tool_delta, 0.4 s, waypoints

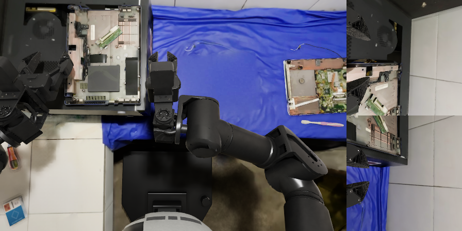R -17 577 230, -3 50 87, 100 0 3, 25. L -342 576 232, -4 49 87, 100 1 4, 71. Camera 843, 3 100 8, 100 -3 0

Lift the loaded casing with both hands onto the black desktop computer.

R500500500500500500501 L496506499498499500501
